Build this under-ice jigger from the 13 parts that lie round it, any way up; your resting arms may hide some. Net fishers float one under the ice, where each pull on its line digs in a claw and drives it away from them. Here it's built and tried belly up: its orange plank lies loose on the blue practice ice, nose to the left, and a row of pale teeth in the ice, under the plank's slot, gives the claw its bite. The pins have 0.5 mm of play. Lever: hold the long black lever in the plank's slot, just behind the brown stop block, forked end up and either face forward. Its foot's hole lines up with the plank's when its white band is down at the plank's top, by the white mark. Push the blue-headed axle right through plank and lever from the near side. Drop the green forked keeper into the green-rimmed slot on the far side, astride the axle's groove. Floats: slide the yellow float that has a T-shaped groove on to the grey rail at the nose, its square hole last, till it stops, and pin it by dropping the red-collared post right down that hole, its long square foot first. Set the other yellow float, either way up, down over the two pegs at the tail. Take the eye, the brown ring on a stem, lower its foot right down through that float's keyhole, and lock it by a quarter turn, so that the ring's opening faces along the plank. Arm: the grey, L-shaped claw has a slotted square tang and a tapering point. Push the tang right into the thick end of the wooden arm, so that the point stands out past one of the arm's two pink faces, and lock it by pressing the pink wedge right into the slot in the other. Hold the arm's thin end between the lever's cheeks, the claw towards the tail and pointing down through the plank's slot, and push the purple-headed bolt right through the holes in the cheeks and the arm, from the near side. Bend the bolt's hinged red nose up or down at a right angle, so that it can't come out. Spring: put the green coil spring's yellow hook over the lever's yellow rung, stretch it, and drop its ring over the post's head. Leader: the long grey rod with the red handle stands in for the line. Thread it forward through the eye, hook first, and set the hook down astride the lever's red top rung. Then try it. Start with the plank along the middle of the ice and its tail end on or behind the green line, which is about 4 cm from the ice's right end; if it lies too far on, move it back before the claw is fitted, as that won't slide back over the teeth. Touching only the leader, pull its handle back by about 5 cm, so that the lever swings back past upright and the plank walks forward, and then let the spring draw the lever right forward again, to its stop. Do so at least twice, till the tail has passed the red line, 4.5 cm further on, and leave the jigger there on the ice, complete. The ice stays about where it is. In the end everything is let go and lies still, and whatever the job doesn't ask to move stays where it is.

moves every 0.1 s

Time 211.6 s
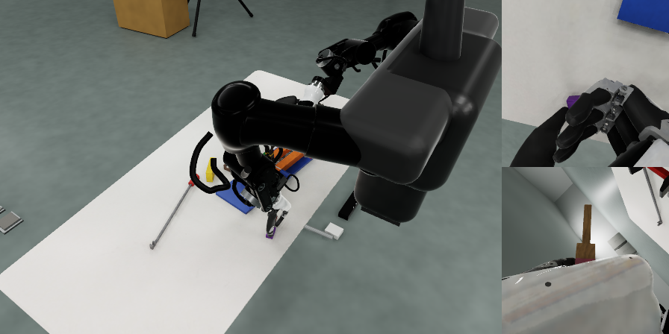C541 R507650478402504481515575435021e606613537 L511706424506597477547518586043e490590389

L486500505
L485499504
L484499501e501497501
L484500499
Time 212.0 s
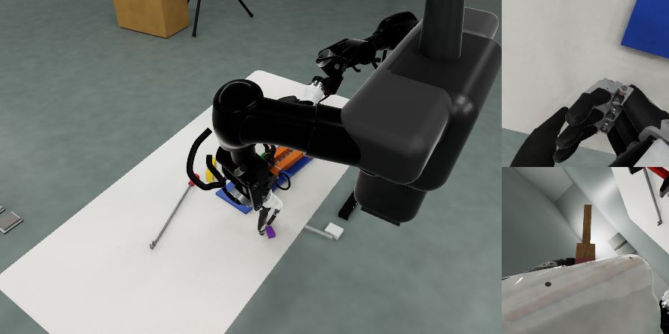C541 R507650478402504481515575435021e606613537 L505705425506597477548518586043e490589389

L485500496
L486500494
L487500492
L489500491
